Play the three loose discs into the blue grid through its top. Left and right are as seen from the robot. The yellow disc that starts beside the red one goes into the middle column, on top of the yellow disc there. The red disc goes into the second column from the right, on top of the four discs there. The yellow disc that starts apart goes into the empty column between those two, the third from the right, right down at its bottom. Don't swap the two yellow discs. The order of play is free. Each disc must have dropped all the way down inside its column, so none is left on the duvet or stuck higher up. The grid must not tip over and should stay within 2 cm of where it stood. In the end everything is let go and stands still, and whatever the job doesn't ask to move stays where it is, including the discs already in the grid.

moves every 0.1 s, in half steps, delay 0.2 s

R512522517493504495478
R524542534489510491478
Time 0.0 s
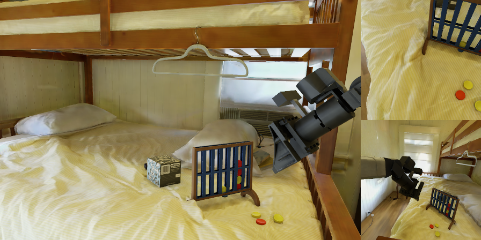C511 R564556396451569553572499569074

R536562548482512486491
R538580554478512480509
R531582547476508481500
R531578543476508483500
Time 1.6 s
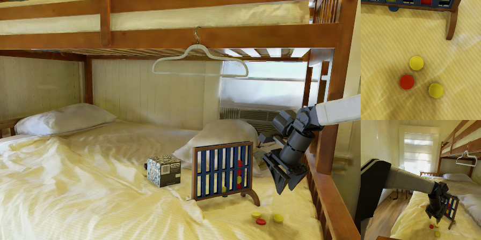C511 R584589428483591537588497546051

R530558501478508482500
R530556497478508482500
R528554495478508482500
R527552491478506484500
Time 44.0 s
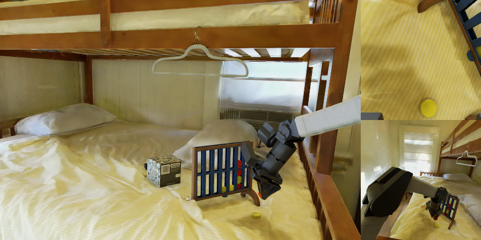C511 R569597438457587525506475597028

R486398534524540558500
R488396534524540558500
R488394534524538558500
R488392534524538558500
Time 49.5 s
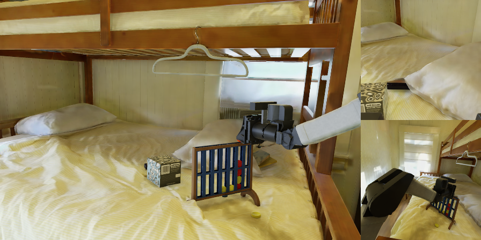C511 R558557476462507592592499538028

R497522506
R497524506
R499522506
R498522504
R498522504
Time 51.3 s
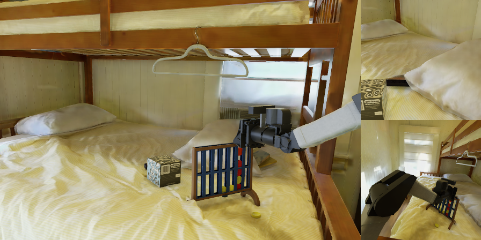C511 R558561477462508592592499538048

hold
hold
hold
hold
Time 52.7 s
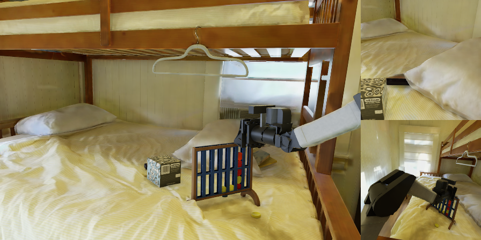C511 R558560475462509592592499538046

R525450435
R517470450499488488507
R513484458497478474507
R515502456494470464500
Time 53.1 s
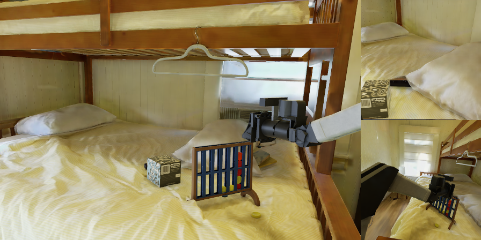C511 R563552466461507592592499539047

R515508452493464458500
R517516458495464456500
R517524458495462454500
R512528458495460454500
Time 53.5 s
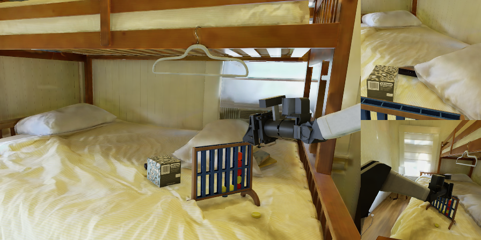C511 R563554461451515586585486551053

R510530461493460454500
R510524463495460454500
R509518469497460456500
R508510477499460458500
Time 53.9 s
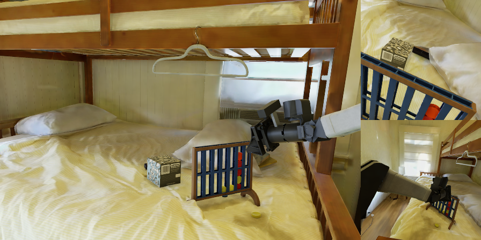C511 R564563457442531575570471566053

R506512481499460458500
R506526483495460456500
R508544483491460453500
R512556481489460453500
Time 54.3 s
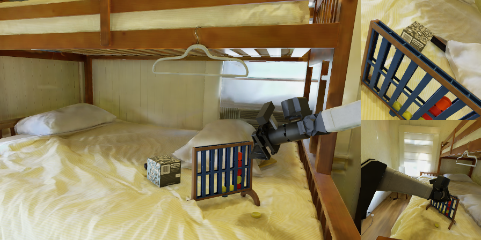C511 R564565454436542564549458576053

R513558476489462453500
R513552476489462453500
R512546479491462453500
R508542481491460455500
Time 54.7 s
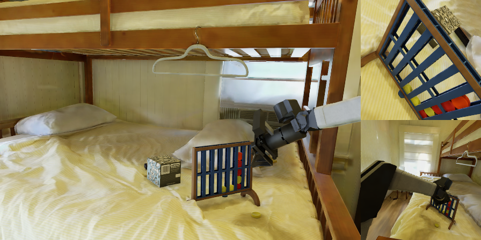C511 R564573452437558551524452584053

R510542479491460455500
R510544477491462453500
R509546475491462451500
R511546477493462451500
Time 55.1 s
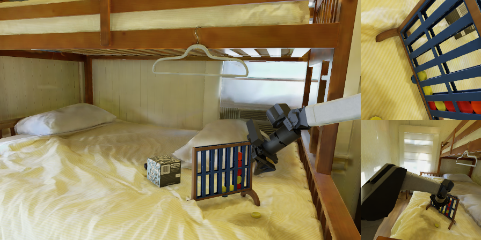C511 R565580452442572539498451587053

R516544480492464449500
R520542482492464449500
R520540484494464448500
R520538484494464448500
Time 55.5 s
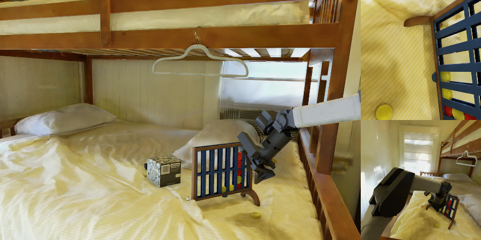C511 R564588450452584526471457586053

R520538484494464448500
R521536486494464448500
R523536485494464448500
R523520487496474460500
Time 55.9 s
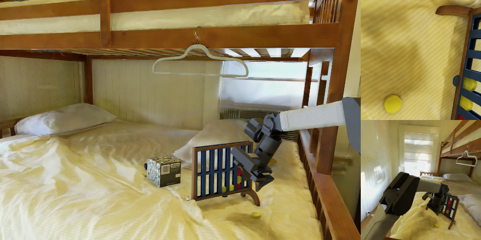C511 R564596449467593517448467579053

R523516489496476464500
R521510494496478466500
R516504498499482472500
R514506496499484474500
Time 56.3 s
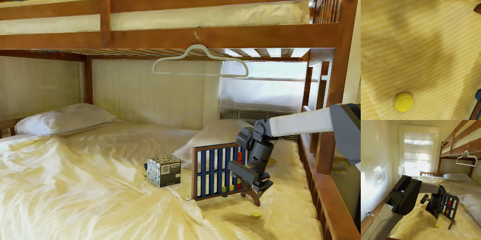C511 R565602447482598511432480571053

R513508492497484474500
R514504496498486478500
R512504499498486478500
R514502498498488478500
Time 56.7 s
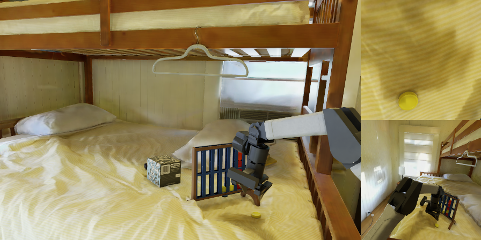C511 R565605447491599510425487565053

R512500499500488480500
R510500497498488482500
R509498495498492484500
R510498497498494486500
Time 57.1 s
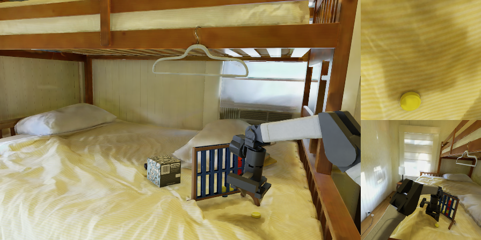C511 R566607447497600509420492560053

R510494497499496488500
R508490499499496490500
R506488499499498492500
R506490499499498494500
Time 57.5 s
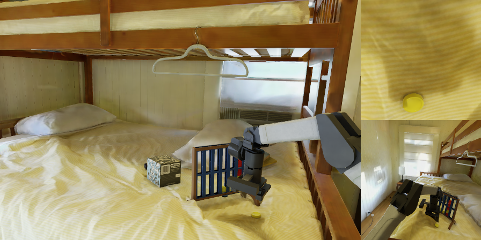C511 R566608447501600508419496558053

R506492497
R506496495
R502496498
hold
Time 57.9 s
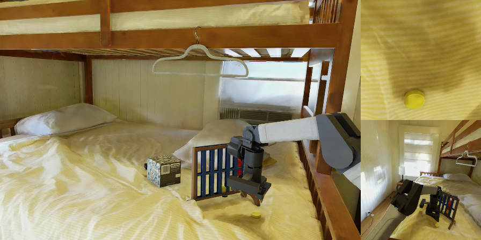C511 R567607447503600508418498557053

hold
hold
hold
hold
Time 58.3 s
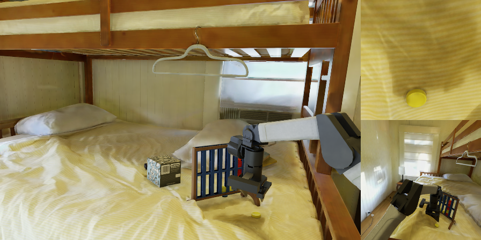C511 R567606447504600508418499557053

R500508500500500498500
R500514500
R500514500498500496500
R500516500
R500516500498500496500
R502512500
R502514500500500496500
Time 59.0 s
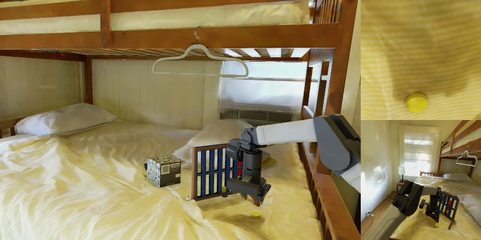C511 R567609447506600507418501557053

R502514500499502494500
R500512500
R502514498498502496500
R504514496
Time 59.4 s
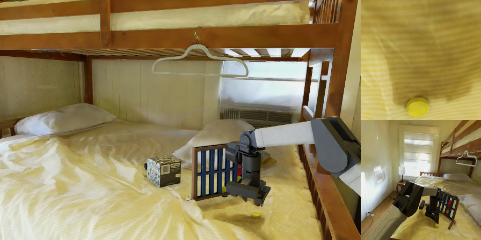C511 R567611447508600506418503557053

R504510498
R504512498498502498500
R506518495
R506520495496502496500
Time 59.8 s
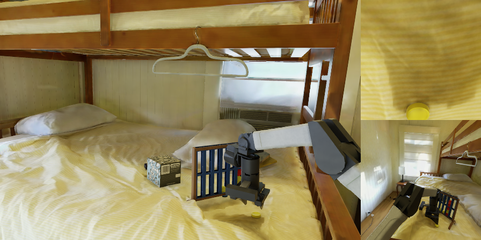C511 R567613446509599505417505556053

R506520495
R506522495
R506516495498502496500
R506516495
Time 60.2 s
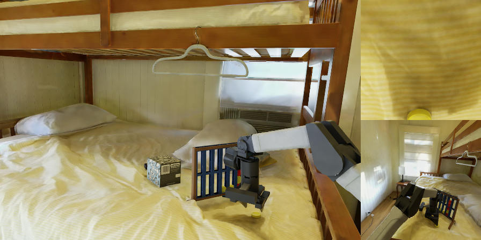C511 R567616445510599503417507556053

R505522493496502496500
R505520493
R505522493
R506518495496502498500
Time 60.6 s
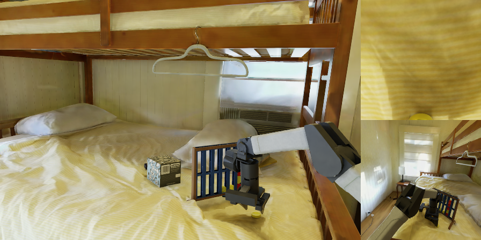C511 R568618445511599502418509556053

R506518495
R505518493
R504516496498502498500
R504514496
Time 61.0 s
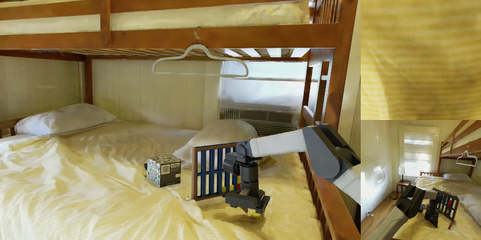C511 R568620444512599500418510556053

R506516495496502498500
R506516495
R504516496
R504516496
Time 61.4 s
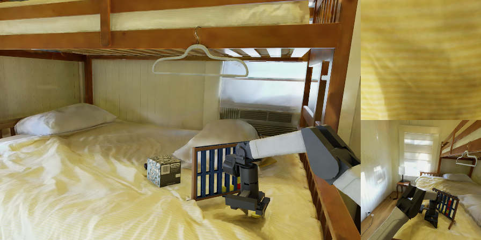C511 R569621444513599499418511556053

R500500500500500500500
R500500500
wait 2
R500500500500500500469
R500500500500500500469
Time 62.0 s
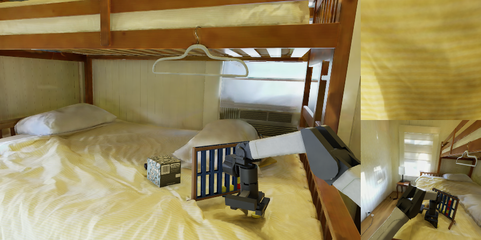C511 R568621444513599499418511556053

R502500500500500500484
R502502500500500500495
R502502498500500500495
R502502500500500500495
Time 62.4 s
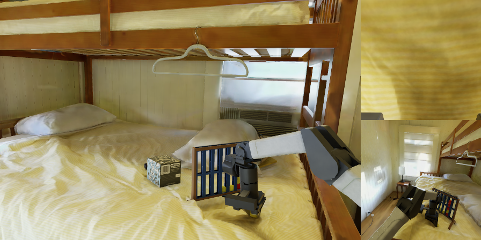C511 R568621445513599500418511556028

R502502498500500500505
hold
R502502498
R502502498
R502502498
R502502498
R502502498
R502502498
R502502498
R502502498
R501476492
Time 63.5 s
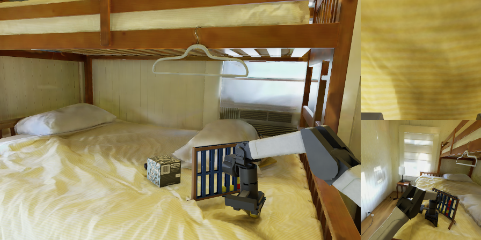C511 R568621444513599500417511555028

R502452486
R498430484499508508500
R494410483502516516500
R489400487505526530500
R481396494511536541500
R476402499511542547500
R473410509514544551500
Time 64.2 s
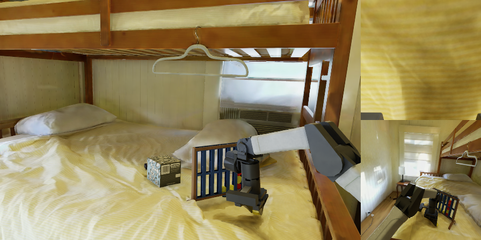C511 R569616441511599498420511559028

R470418519516546555500
R470418521516548555500
R465414526516548557500
R461410528519548558500
